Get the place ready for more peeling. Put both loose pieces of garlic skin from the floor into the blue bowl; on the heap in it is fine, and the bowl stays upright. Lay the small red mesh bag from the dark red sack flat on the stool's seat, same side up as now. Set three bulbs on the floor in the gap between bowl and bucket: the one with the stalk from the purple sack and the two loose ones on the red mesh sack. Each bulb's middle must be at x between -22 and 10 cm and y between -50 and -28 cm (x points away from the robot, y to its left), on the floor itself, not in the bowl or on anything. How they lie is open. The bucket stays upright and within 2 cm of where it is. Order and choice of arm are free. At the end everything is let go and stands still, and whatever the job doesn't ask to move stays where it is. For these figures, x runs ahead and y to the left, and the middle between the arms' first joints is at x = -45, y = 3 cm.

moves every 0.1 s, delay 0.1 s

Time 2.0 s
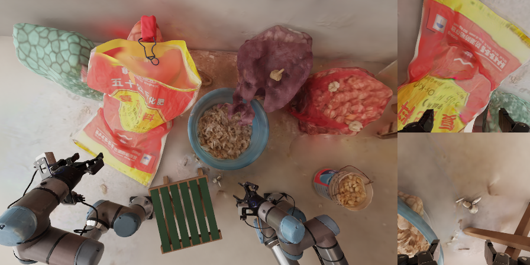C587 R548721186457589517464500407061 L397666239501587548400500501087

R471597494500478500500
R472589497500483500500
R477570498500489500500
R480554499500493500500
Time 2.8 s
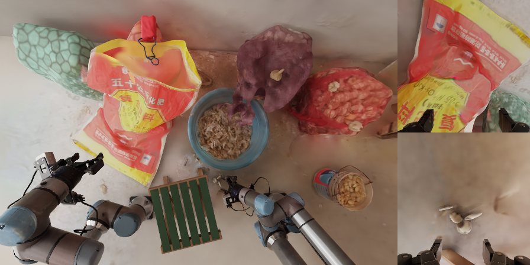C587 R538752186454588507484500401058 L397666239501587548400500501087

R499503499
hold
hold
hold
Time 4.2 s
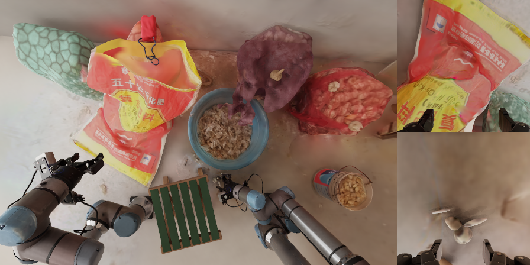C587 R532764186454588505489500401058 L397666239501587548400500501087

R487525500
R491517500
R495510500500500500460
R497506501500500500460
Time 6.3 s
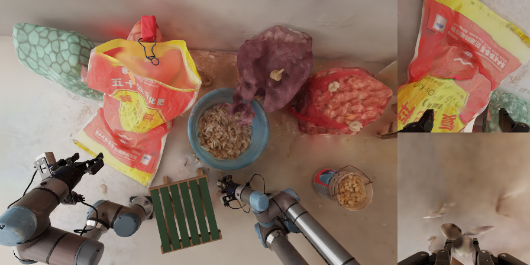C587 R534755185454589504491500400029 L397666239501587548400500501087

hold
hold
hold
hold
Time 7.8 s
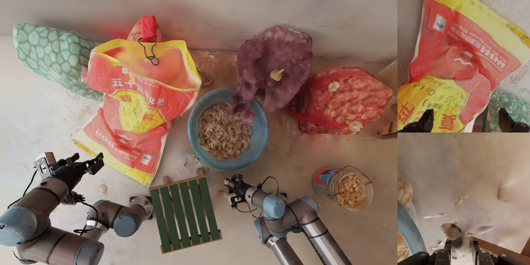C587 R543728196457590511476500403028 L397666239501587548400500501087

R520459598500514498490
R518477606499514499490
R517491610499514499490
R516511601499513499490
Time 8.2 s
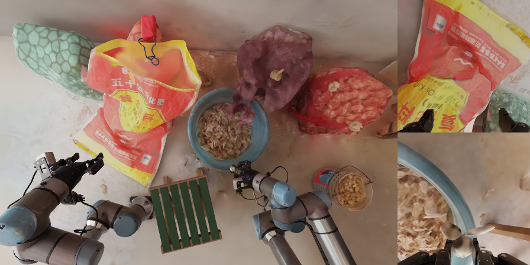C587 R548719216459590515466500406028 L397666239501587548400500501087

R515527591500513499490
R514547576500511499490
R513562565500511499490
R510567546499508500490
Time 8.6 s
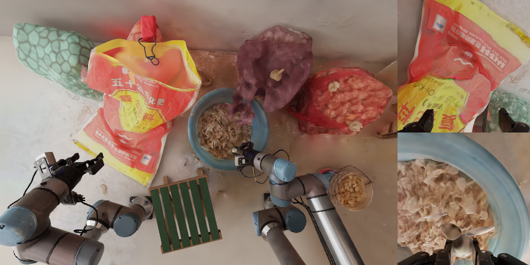C587 R552726241462590519455500410028 L397666239501587548400500501087

R507568530499505500490
R505558517499503500490
R503547508
R501532503
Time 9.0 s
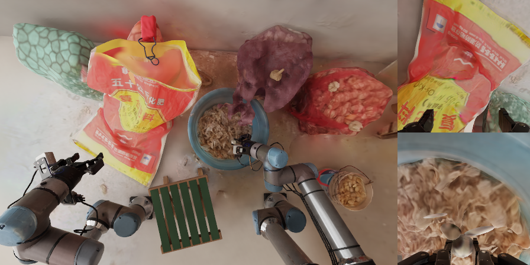C587 R554741248463591520452500412028 L397666239501587548400500501087

R501520501
R500511500
R500506500
R500504500500500500523
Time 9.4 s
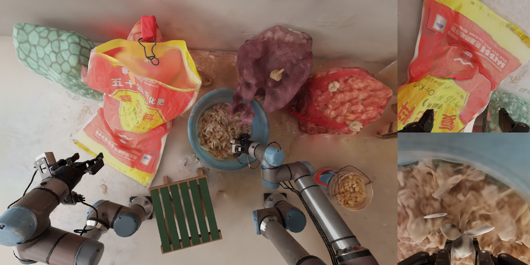C587 R554746248463591520451500413028 L397666239501587548400500501087

R500504500500500500523
R500503500500500500523
R500502500500500500523
R500501500500500500518
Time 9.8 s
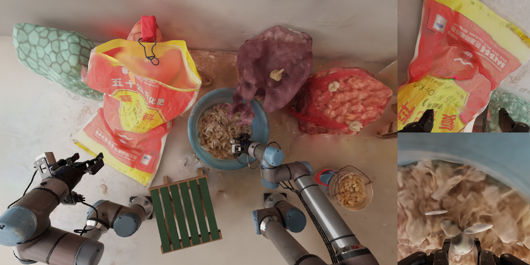C587 R554747248463591520451500413049 L397666239501587548400500501087

hold
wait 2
R500486500
R499472499499501500500
R492456495497506498500
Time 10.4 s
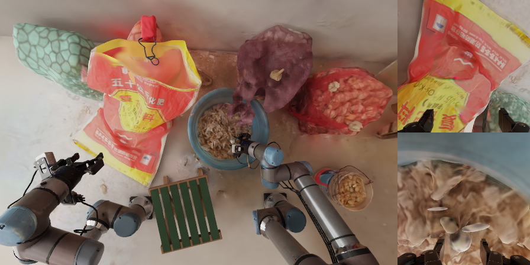C587 R554746248463591520451500413051 L397666239501587548400500501087

R485444491495510497500
R472444484490518495500
R462446479486524494500
R451451472483530492500
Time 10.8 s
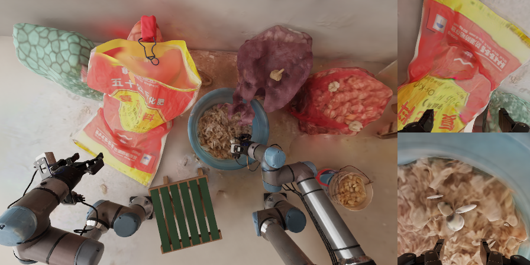C587 R549734246467593518443496418051 L397666239501587548400500501087

R444454467480535491500
R437460463478538490495
R432467461477540489495
R429476459476541489493
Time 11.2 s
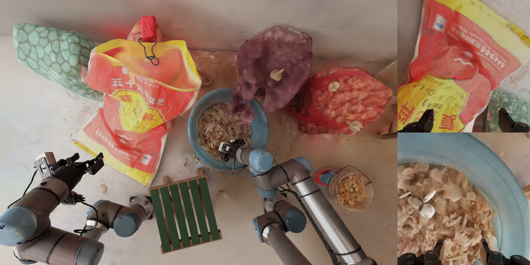C587 R535723239478597509421488440051 L397666239501587548400500501087

R426484457476541489490
R424491456475542489500
R423497455475542489500
R424502457476540490500
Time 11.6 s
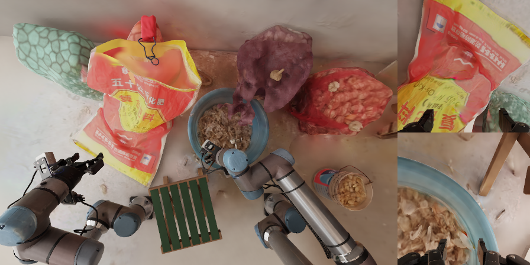C587 R517720229487599495405486473041 L397666239501587548400500501087

R426506458476538490500
R433519461479534492500
R440531463482530493500
R449548472486522493500
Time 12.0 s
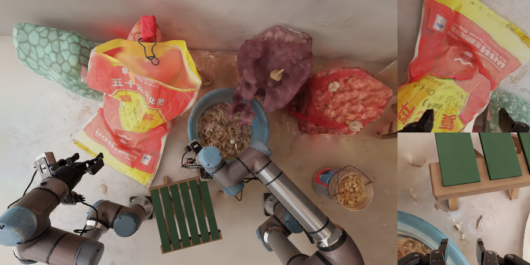C587 R500723220490597479401491506041 L397666239501587548400500501087

R455561481488516493500
R464560490491510494500
R472556497493505495500
R481540499495503496500
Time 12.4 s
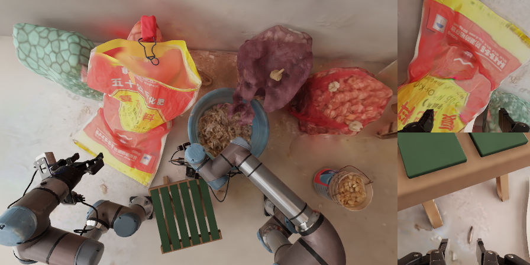C587 R490736216492595471402498520041 L397666239501587548400500501087

R488525500497501498500
R493514500
R496506500
R498502500
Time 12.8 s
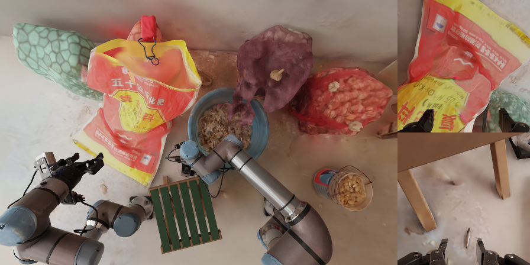C587 R487742216493595469402500521041 L397666239501587548400500501087

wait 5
R504507493495499498500
R507514486490498496500
R505527478486495495500
R502537473484494494500
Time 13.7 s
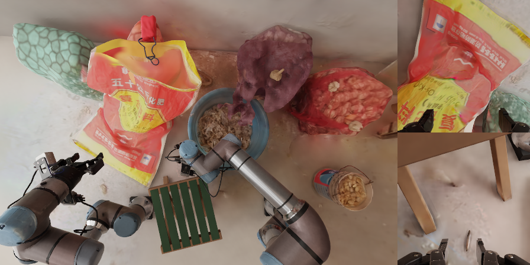C587 R488745214495593464402503519041 L397666239501587548400500501087

R495545479488491497500
R488551486493488500500
R485551497498488503500
R484550506503488506500
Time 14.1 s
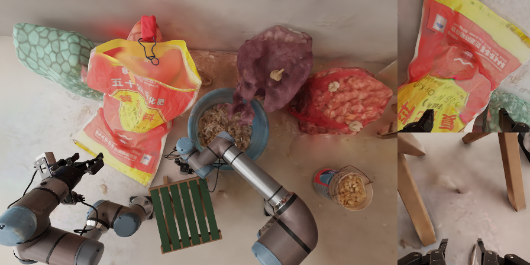C587 R486755209500589455401506511041 L397666239501587548400500501087

R487547508503491505500
R490544507503494504500
R495538504502496502500
R497532502
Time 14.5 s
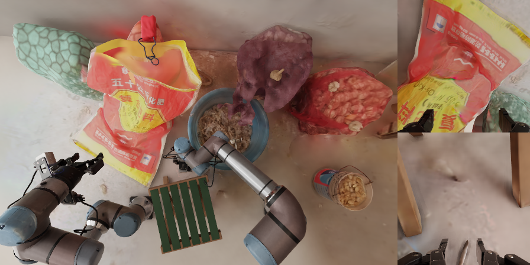C587 R483766211500591458400502504041 L397666239501587548400500501087

R499523500
R500516500
R501510499500500500460
R501506499500500500460
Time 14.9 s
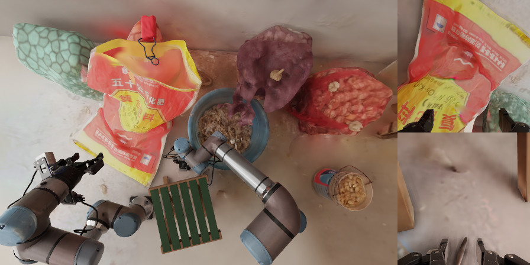C587 R482771211500591458400501503041 L397666239501587548400500501087

R501503499500500500460
R501502500
R501502500499500500473
R501501500499500500488
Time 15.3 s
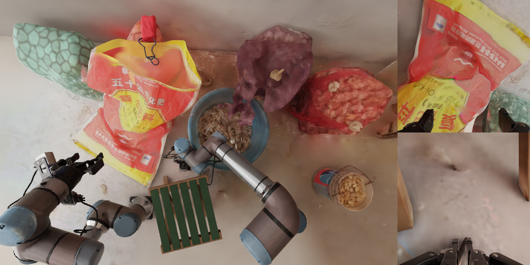C587 R482772211499591458400501504003 L397666239501587548400500501087

hold
hold
R502490499
R502480499
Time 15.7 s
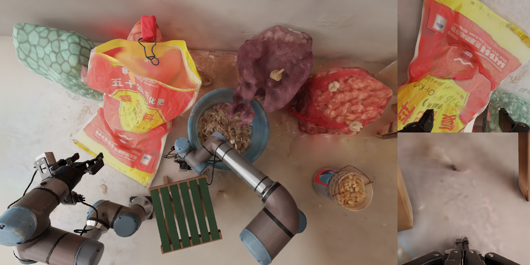C587 R482772211499591458400501504003 L397666239501587548400500501087

R503471498
R503464498
R502470499
R502478499
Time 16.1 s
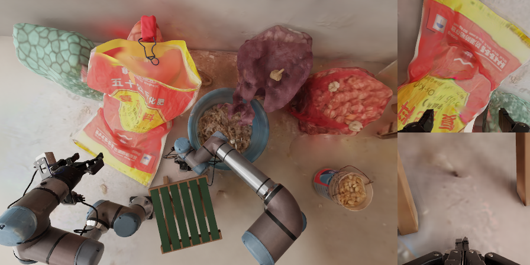C587 R483766210500590457400501504003 L397666239501587548400500501087

R501486500
R500491501
R500494501
R499495501
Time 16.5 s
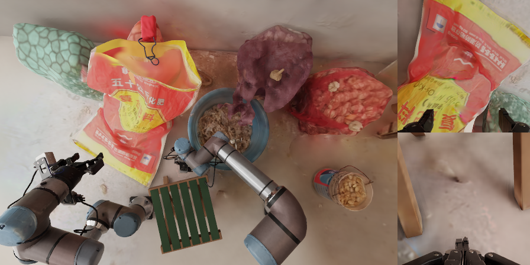C587 R484764210500590457400501504003 L397666239501587548400500501087

R499496501
R500497501
hold
hold
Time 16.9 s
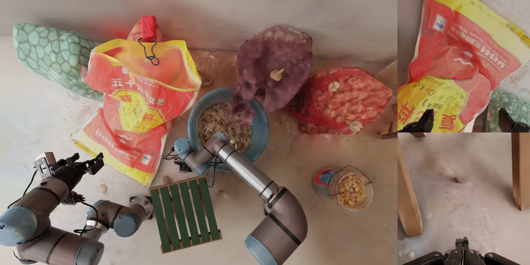C587 R483762210499591458400501503003 L397666239501587548400500501087

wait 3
R503489496497502498498
R507476492493504496498
R514453486488506493498
R519433481485509491498
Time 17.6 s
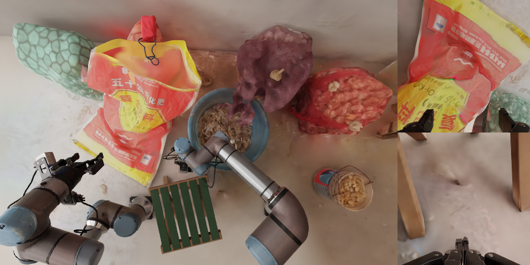C587 R485759209500589455400503505003 L397666239501587548400500501087

R527422484487507494498
R532417488491505498498
R538418505500498503498
R543421519507492507498
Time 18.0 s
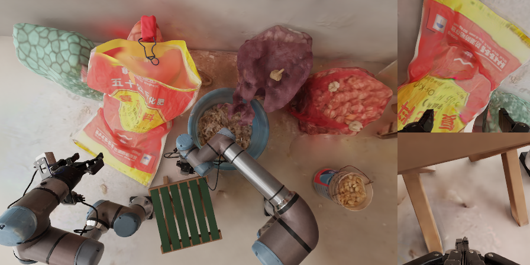C587 R491741206501584446401508510003 L397666239501587548400500501087

R548428529509489506498
R552434534508488504498
R563448537508488503498
R572460539509489503498
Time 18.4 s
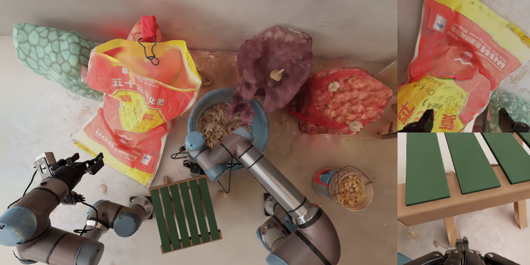C587 R501725212502587452400503502003 L397666239501587548400500501087

R579477541510488504498
R583491542510488504498
R572507539508489503498
R560519535506490501498
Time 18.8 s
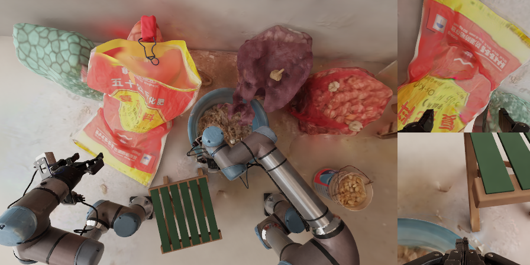C587 R522718223503591460400500492003 L397666239501587548400500501087

R547538530505491501498
R538552526505491501498
R526559519504493501498
R517561513504495501498
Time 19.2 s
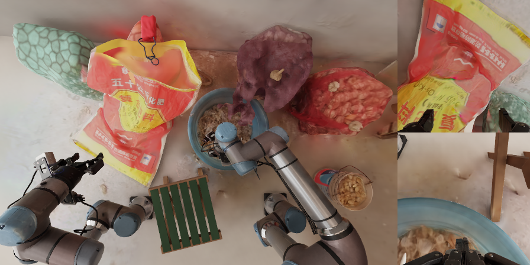C587 R533727230505593464401500484002 L397666239501587548400500501087

R510554508502497500498
R505545504
R503531502
R501520500
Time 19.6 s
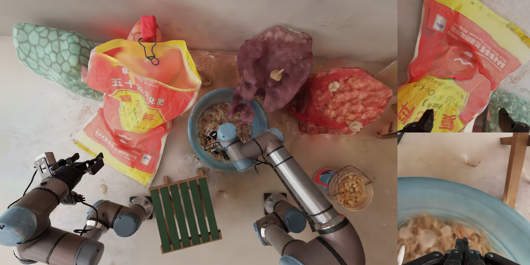C587 R535739232506594466402500481002 L397666239501587548400500501087

R501512500
R500507500
R500505500500500500524
R500505500500500500524
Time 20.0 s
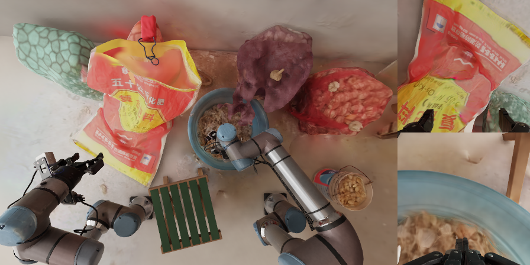C587 R535742232506594466402500481002 L397666239501587548400500501087

R500504500500500500524
R500503500500500500524
R500502500500500500511
hold
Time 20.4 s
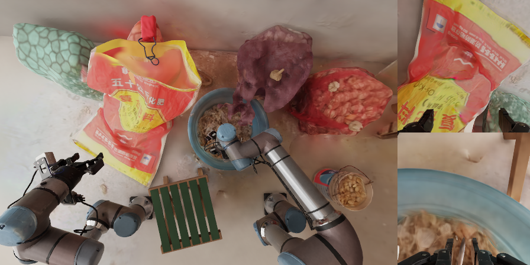C587 R535743232506594467402500481026 L397666239501587548400500501087

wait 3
R500484500
R501470500
R502446502502500500500
R503427504505500501500
R506409509509499502508
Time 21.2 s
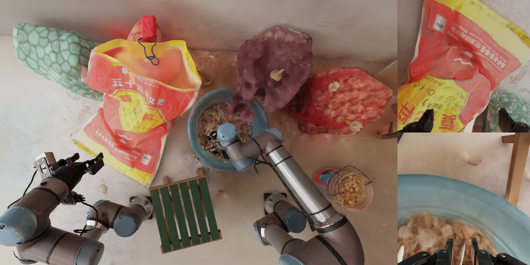C587 R536735232506594467402500481026 L397666239501587548400500501087

R509396512513499503508
R512387516516499504515
R514381518518499505515
R521383526520499505515
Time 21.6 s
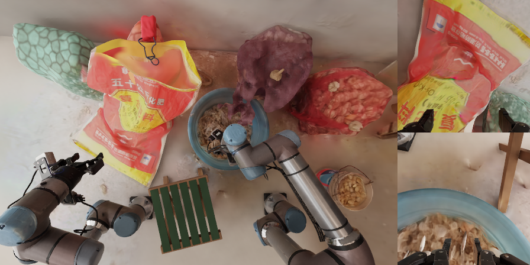C587 R538711235504597477402500480034 L397666239501587548400500501087

R528385533522498505514
R540397547523498505516
R550408558524498506514
R561427570524498506516
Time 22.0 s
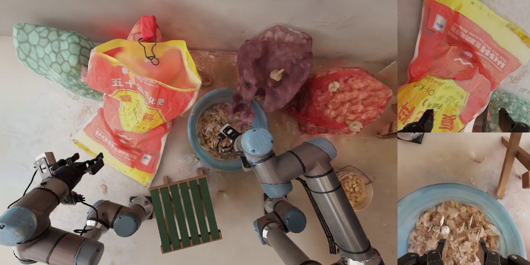C587 R544687243501600493402500479047 L397666239501587548400500501087

R568442579524499506514
R574459586523499505514
R577471590522499505513
R580479591521499504513
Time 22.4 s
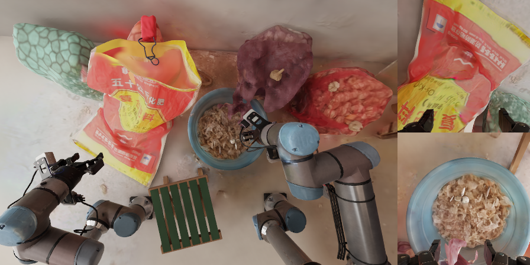C587 R562672264496599515402499478063 L397666239501587548400500501087

R581485592520498504512
R581487592520498504513
R581489593520498504512
R578493591519499504512
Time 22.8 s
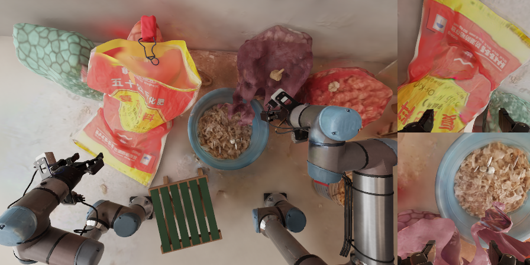C587 R581668286492595531403500476074 L397666239501587548400500501087

R575495588518499504511
R561507580515499503509
R549518572513499503508
R531526558509499502500
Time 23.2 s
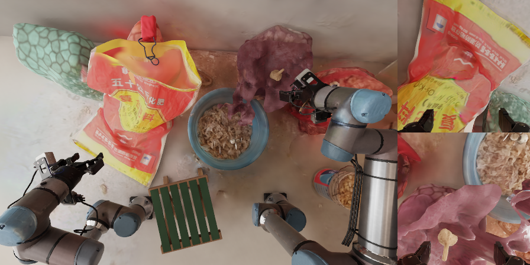C587 R598669306489589544403500476085 L397666239501587548400500501087

R518532545506499501500
R508527529503500501500
R503519518
R501511509
